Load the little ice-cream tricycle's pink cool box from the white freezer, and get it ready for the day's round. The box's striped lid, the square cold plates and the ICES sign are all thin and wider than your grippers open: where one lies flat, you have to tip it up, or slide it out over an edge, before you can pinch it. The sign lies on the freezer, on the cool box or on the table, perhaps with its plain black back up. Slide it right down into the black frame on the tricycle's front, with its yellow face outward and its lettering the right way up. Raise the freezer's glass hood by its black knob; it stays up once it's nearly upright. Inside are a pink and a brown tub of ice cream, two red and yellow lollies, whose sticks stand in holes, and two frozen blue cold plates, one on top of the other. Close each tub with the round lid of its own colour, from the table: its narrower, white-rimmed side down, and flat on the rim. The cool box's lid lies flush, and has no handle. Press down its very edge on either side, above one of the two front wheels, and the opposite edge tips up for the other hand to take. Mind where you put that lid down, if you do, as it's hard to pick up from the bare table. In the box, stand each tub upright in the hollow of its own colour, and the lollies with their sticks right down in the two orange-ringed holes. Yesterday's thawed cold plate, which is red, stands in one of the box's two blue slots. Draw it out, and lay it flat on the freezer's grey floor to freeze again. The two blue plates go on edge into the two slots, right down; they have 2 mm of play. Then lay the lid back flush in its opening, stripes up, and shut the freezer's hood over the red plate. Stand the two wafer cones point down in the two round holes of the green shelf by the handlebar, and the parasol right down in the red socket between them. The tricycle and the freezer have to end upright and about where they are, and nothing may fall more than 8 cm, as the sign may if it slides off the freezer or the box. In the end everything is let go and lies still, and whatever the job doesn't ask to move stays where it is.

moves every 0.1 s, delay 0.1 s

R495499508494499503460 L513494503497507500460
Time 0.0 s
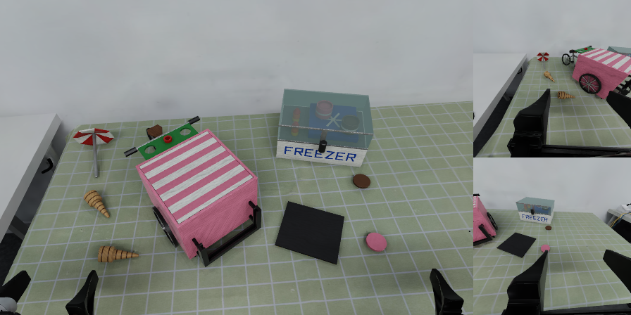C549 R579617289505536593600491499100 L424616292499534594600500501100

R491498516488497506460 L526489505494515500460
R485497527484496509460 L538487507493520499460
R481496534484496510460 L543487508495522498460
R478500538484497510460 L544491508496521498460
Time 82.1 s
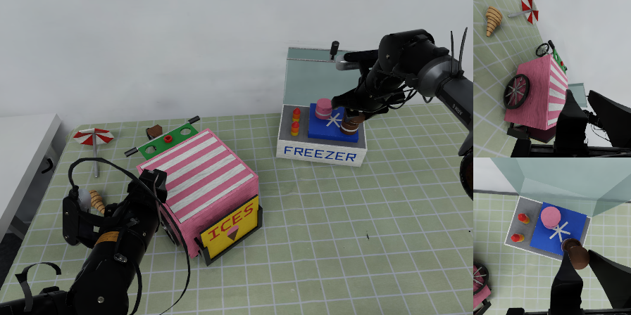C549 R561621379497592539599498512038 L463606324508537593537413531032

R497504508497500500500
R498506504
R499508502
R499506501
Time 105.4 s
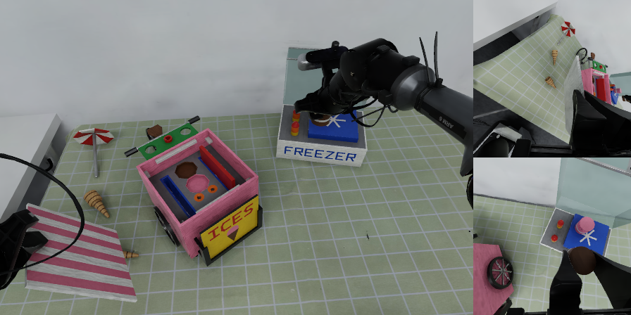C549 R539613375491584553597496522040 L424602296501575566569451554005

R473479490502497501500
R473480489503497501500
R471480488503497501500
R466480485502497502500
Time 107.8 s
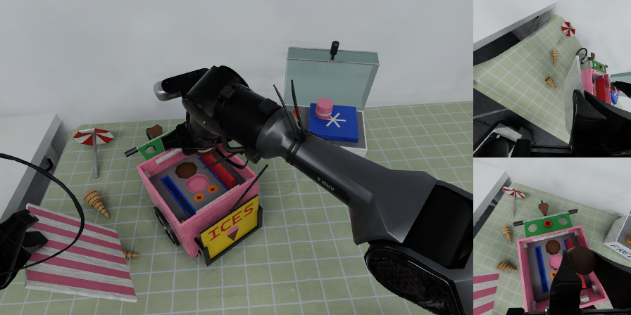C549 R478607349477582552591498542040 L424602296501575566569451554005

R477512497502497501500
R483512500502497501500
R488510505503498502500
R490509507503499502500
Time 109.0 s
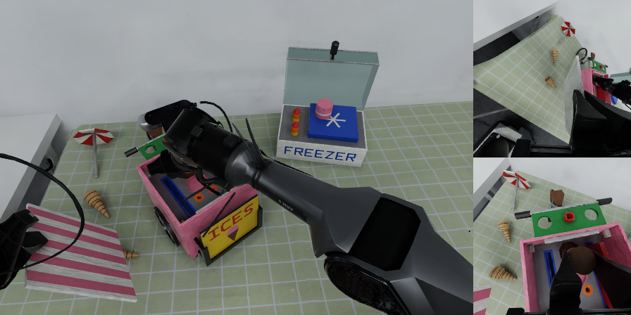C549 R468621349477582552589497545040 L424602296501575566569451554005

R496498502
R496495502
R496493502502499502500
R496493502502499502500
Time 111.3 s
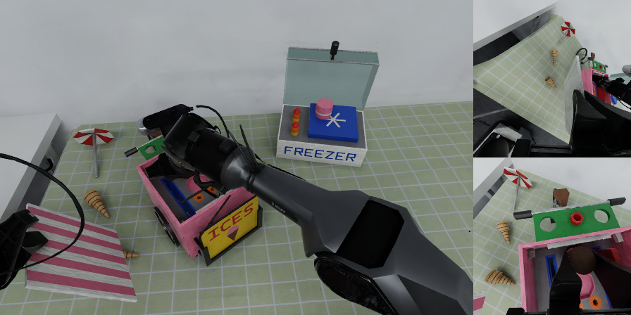C549 R466625351475581553588497547040 L424602296501575566569451554005

hold
hold
hold
hold
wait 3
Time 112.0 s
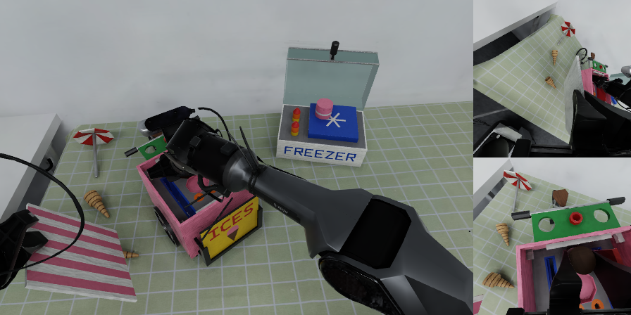C549 R466625352474580554588497547040 L424602296501575566569451554005

hold
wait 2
R500500499500500500514
R500500499500500500507
hold
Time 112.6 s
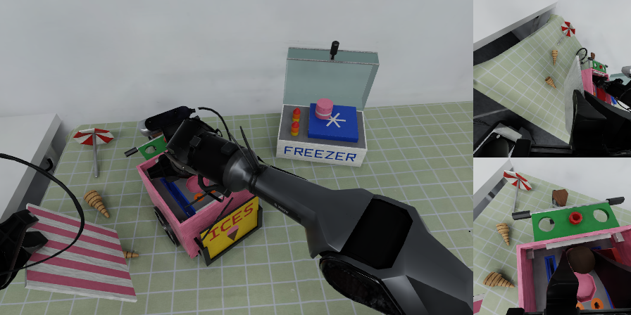C549 R466625351474580554588497547049 L424602296501575566569451554005

hold
R501502500
R501502501
hold
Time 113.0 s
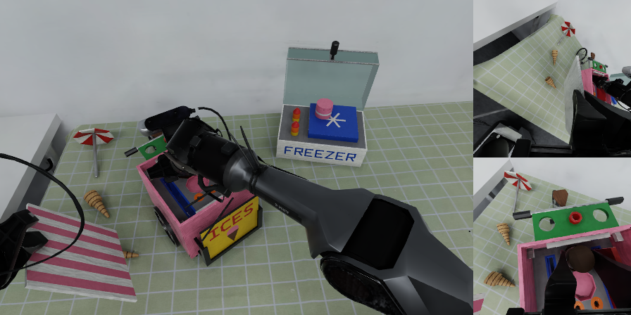C549 R466625351474580554588497547047 L424602296501575566569451554005

R502493496
R505486492
R506480488
R506478487
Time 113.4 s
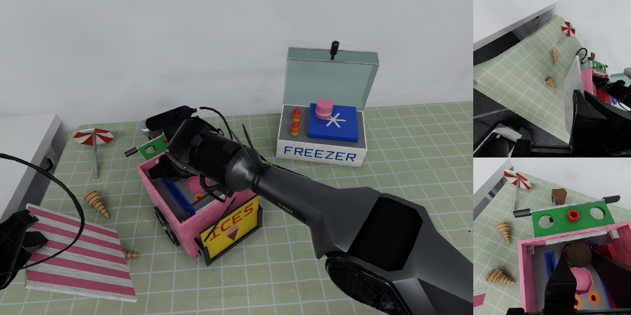C549 R468622349474580554588497547047 L424602296501575566569451554005

R520470499501501500511
R534464511501503499511
R542469518500504498506
R545476522499505498500
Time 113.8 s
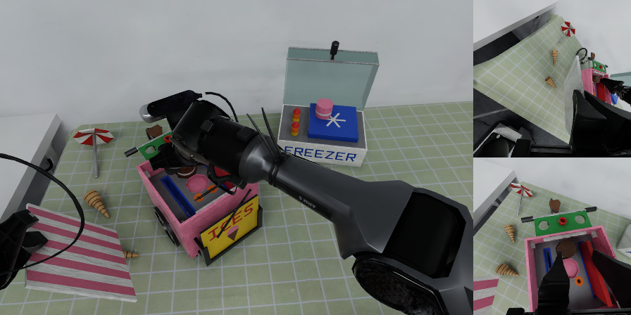C549 R472612349473578556589497546057 L424602296501575566569451554005

R543485521498504498500
R541493519497504498500
R541497520497503498500
R541499520498504498500
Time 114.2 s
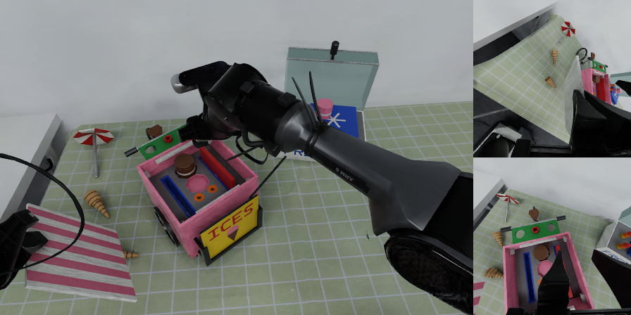C549 R487605357478579557591496541057 L424602296501575566569451554005

R541502521498504498500
R540503522498504499500
R539504522498503500500
R538505523499503501500
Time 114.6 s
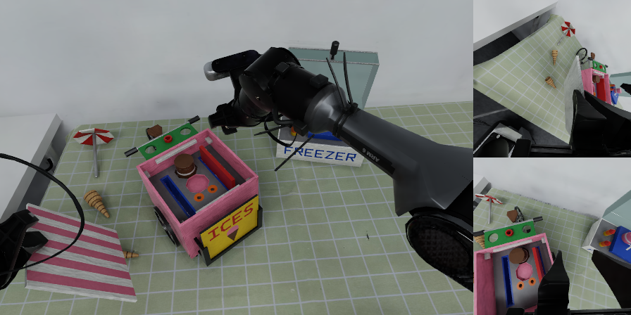C549 R501606364482581557593495536057 L424602296501575566569451554005

R538505523499503501500
R537505523499503501500
R537507523499503500500
R538509523500503500500
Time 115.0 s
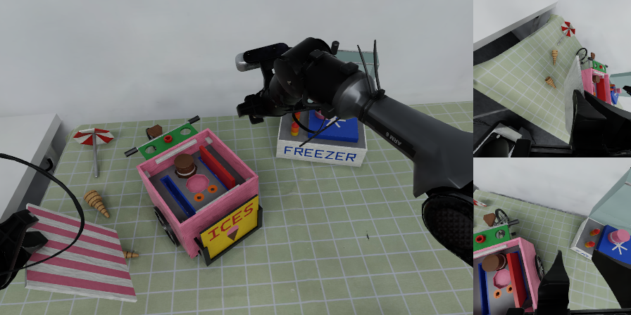C549 R514607371485581557595496532057 L424602296501575566569451554005

R537511523499503500500
R537514523499503501500
R537516524499503501500
R536517525499503501500
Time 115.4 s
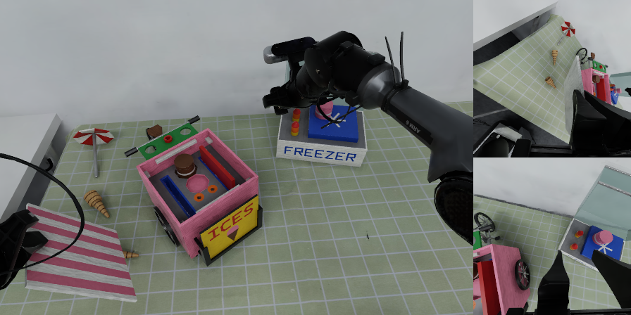C549 R526609378487581558596496528057 L424602296501575566569451554005

R536520524499503500500
R535520524499503500500
R532518524500503501500
R522513518
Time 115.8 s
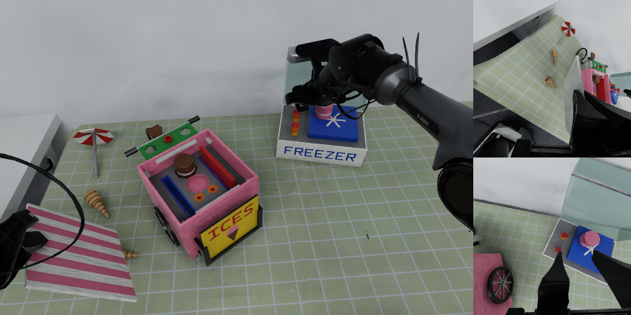C549 R539615385490582557597495524057 L424602296501575566569451554005

R518513516
R515512514
R514512514500501501500
R514511513
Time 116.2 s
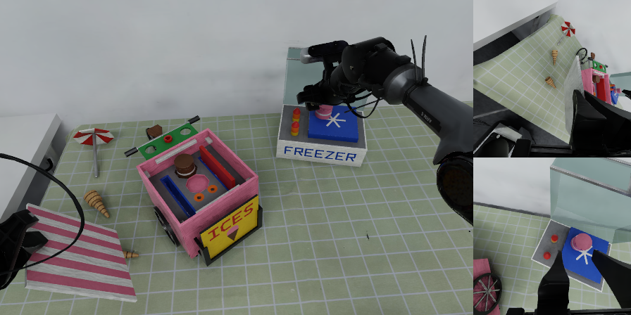C549 R544618388490581557597496523057 L424602296501575566569451554005

R511510511
R510509509500501501500
R509509508
R508508508
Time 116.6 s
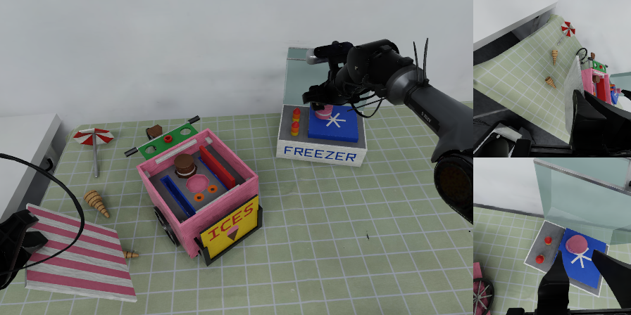C549 R547620390491582557597496522057 L424602296501575566569451554005

R508508508
R508507508
R506506507
R503505505
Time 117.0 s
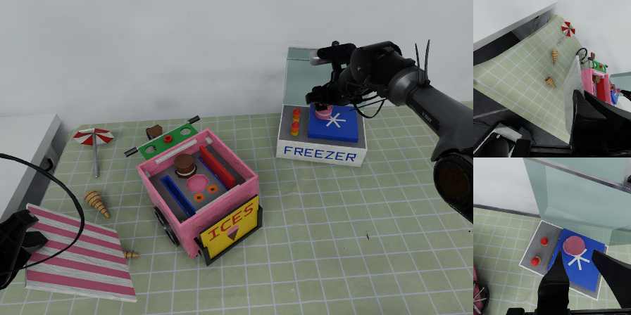C549 R549621392491582557598496522057 L424602296501575566569451554005

R502504504
R501504504
R501504504
R502504503
R502503502
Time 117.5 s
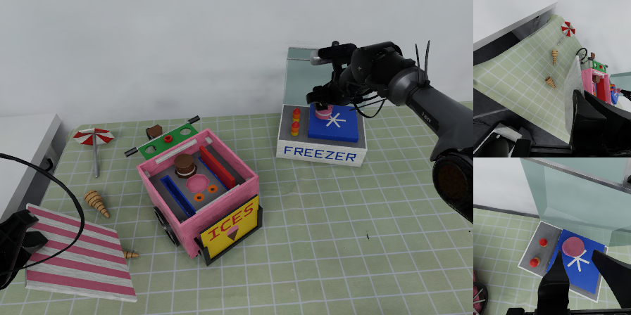C549 R549621392491581557598496522057 L424602296501575566569451554005

R502502502
hold
hold
hold
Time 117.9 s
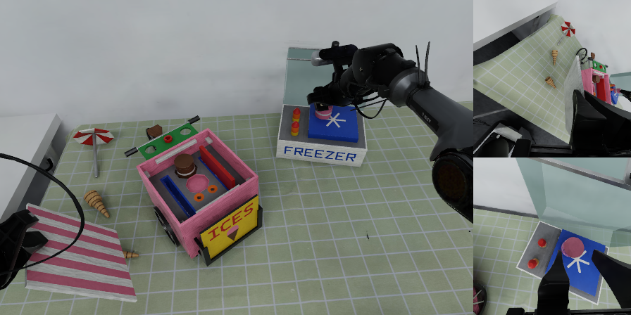C549 R550622393490581557598497522057 L424602296501575566569451554005

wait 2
R498505504501501501500
R497510507
R497511507
R497511506
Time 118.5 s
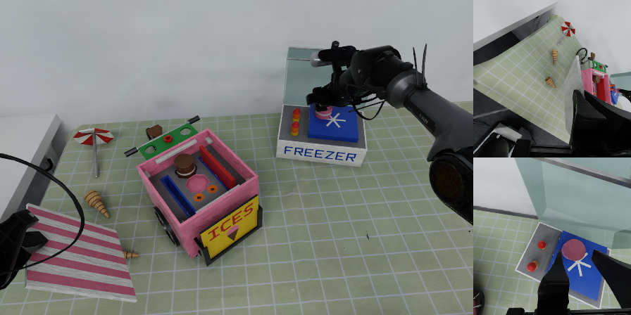C549 R549624394490581558598497522057 L424602296501575566569451554005

R497509505
R497507505
R497507505
R497507505
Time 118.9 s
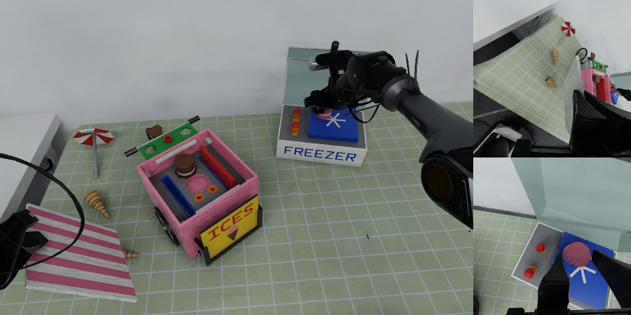C549 R549627396490581558598497522057 L424602296501575566569451554005

R497507505
R498506503
R498503501
R498502499
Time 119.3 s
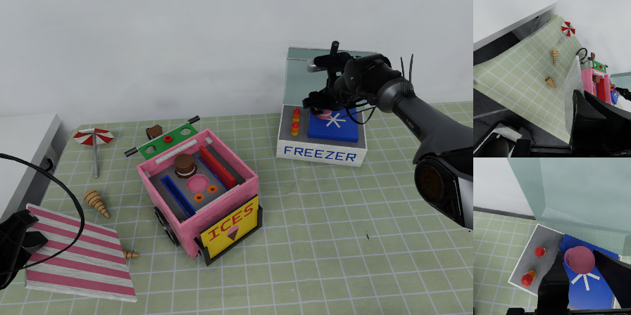C549 R549629398490581558598497522057 L424602296501575566569451554005

R499500499499501500495
R499501498499501500495
R499501498499501500493
R499502497499500500493
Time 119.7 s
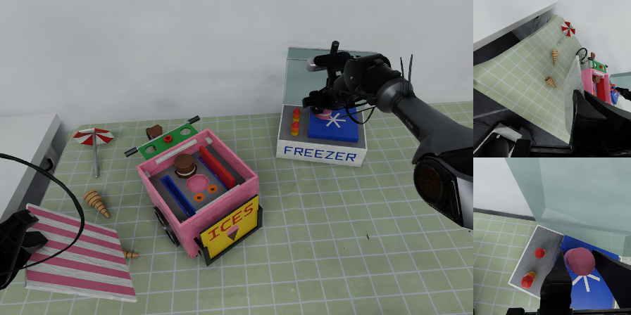C549 R548629398490580559598497521052 L424602296501575566569451554005

R499502498499500500493
R499502498499500499493
R499501498499500499493
R500500499499500499493
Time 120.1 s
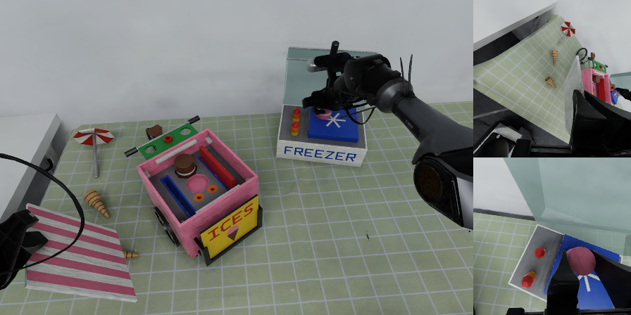C549 R549629398490581558598498520042 L424602296501575566569451554005

R500500499500499499493
R500500500500499500493
R500500500500499500495
R500499500501500500495
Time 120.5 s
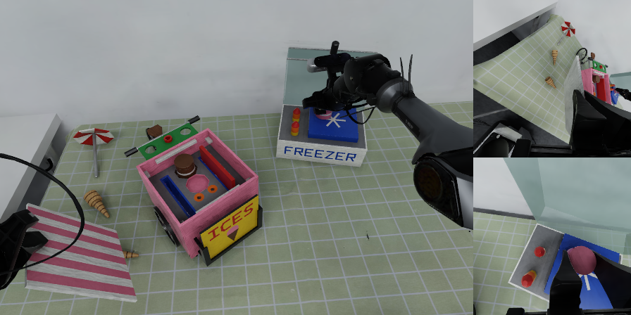C549 R549629398490581558598498520040 L424602296501575566569451554005

R500499500501500500506
hold
hold
hold
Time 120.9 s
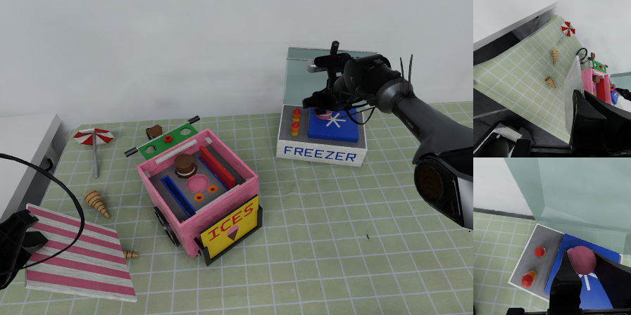C549 R549629398490581558598498520040 L424602296501575566569451554005

R499484499
R497468497501499499500
R484457486502498499500
R471451477503496499500
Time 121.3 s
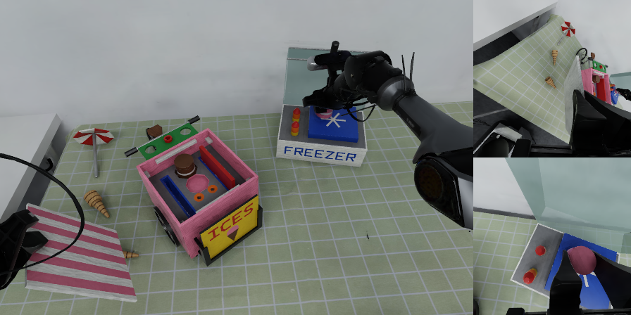C549 R548625396491582557598497521040 L424602296501575566569451554005

R463457473503496499500
R462468473501497500500
R467478474500498500500
R470483474499498500500
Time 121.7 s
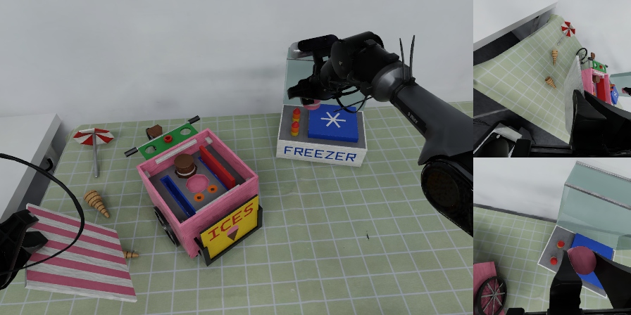C549 R536614389488580558596495526040 L424602296501575566569451554005

R471484474
R471483474500498501500
R469483473
R468484473500498501500
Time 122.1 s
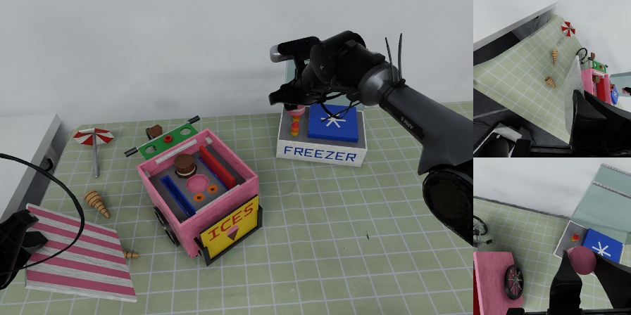C549 R526610380487581557596495529040 L424602296501575566569451554005

R469485474
R469486473500498501500
R470486472500498501500
R471487473500498501500
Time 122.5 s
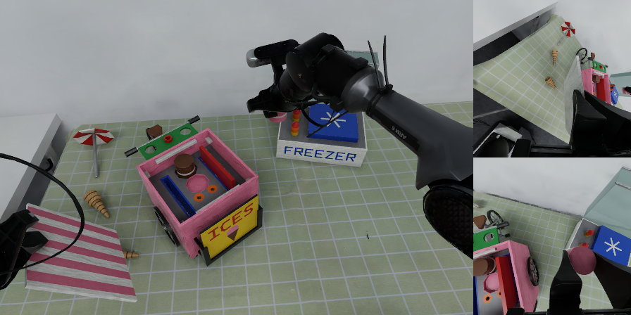C549 R513607370484581556594496533040 L424602296501575566569451554005

R470488473501498501500
R470489472501498501500
R470490473500498501500
R470491472500498501500
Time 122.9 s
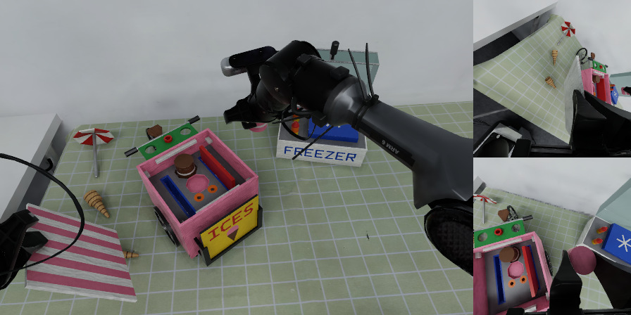C549 R503605362482581555593496536040 L424602296501575566569451554005

R469492472501498502500
R470492473
R469495473501498502500
R469499474
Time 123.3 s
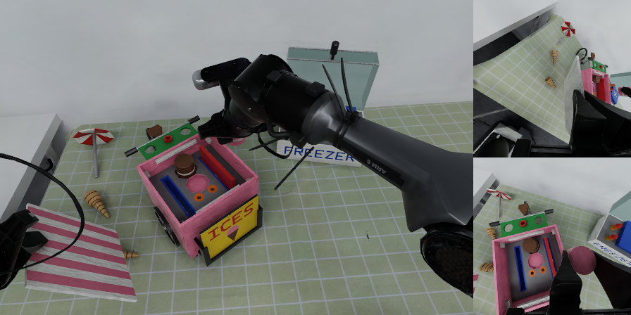C549 R491604352479581555592497540040 L424602296501575566569451554005

R470502474501498501500
R472511477500498501500
R473520480500497500500
R475523485
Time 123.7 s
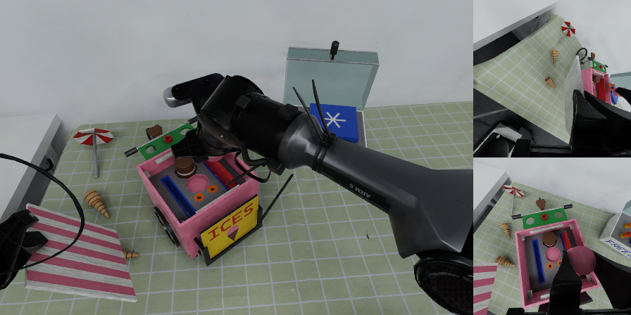C549 R481607343476581554590498543040 L424602296501575566569451554005

R482518491
R488518497501499500500
R492518501
R493518502
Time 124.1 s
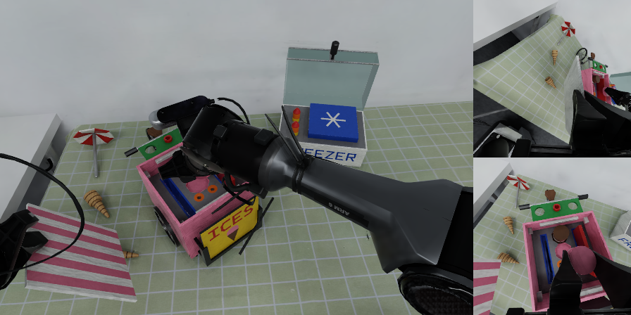C549 R477613340476581554589497545040 L424602296501575566569451554005

R493517502500499501500
R493514501
R494511501
R495510501
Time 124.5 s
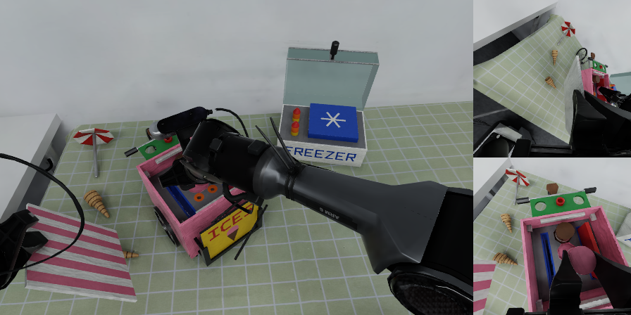C549 R476618340476581553589497545040 L424602296501575566569451554005

R495509501501499500500
R495509501
R495509501
R496506501
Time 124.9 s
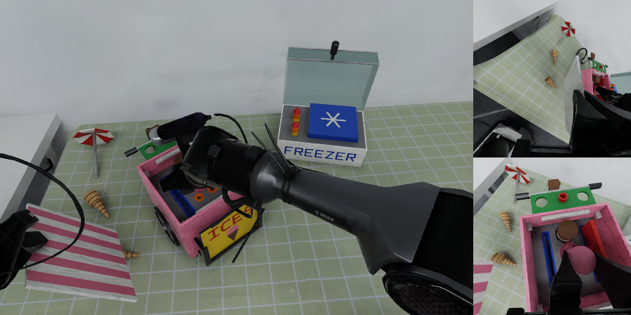C549 R475621340475581553589497546040 L424602296501575566569451554005

R497503501
R498501502
R498501502
R498501501
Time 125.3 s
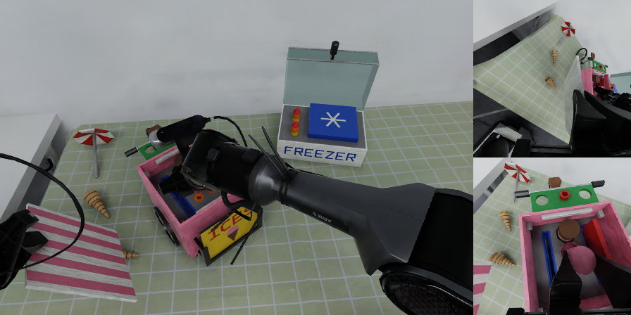C549 R475622340475581553589497546040 L424602296501575566569451554005

hold
hold
hold
hold
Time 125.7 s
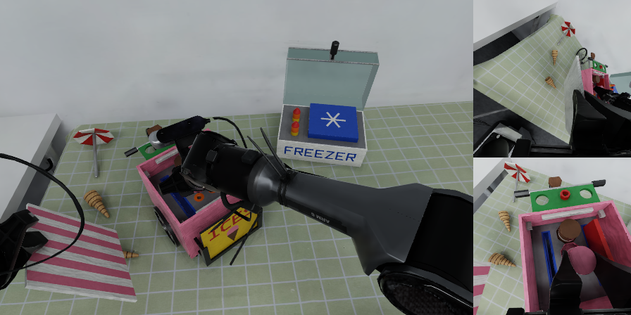C549 R474622341475581553589497546040 L424602296501575566569451554005

R498500504495500498500
R497501507491500497500
R499502506491500496500
R505507502493501496500
R507510501496501497500
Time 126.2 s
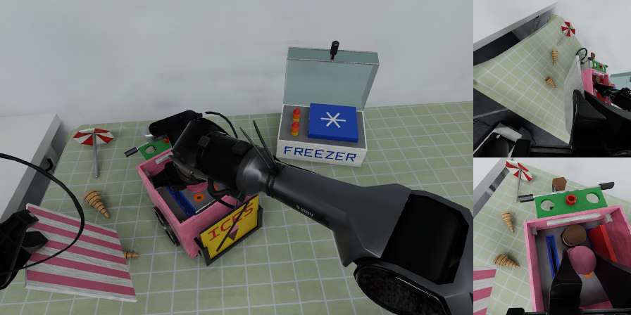C549 R471622342476584549588498547040 L424602296501575566569451554005

R505509500499501499500
R504508499501500501500
R503507500505500503500
R502505501509500505500
